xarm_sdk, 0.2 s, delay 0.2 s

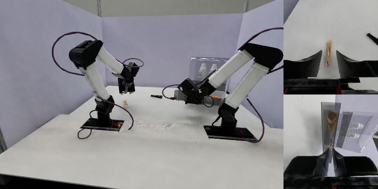R 220 -214 104, 95 -14 -27, 27 -2 96, 8. L 294 258 87, 79 33 -51, 39 -92 1, 51. Camera -674 9 403, 94 13 -32, 14 -99 0
right.set_servo_cartesian([219.5, -213.9, 103.5, 105.7, 1.1, 81.8])
right.set_gripper_position(82)
left.set_servo_cartesian([294.3, 258.3, 86.7, 178.7, -59.4, 24.1])
left.set_gripper_position(503)

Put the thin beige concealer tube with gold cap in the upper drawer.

right.set_servo_cartesian([219.5, -213.9, 103.6, 105.8, 1.1, 81.8])
right.set_gripper_position(0)
left.set_servo_cartesian([290.2, 261.6, 81.0, 181.2, -58.8, 22.0])
left.set_gripper_position(510)
